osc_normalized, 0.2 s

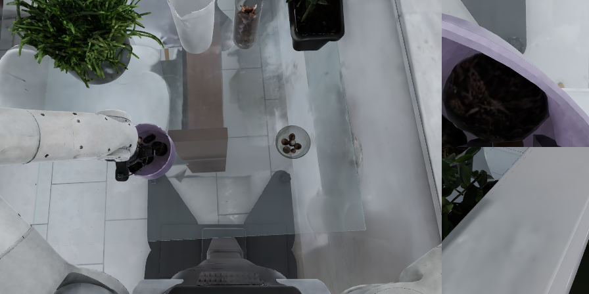R 563 -500 409, 72 41 -56, 50 -87 1, 79. L 314 279 32, 0 16 -99, 0 99 16, 20. Camera 157 12 855, 22 0 -97, 0 -100 0

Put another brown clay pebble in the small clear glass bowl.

[0.000, 0.000, 0.000, 0.000, 0.000, 0.000, -1.00, -0.001, 0.000, -0.023, 0.000, 0.000, 0.000, 0.50]
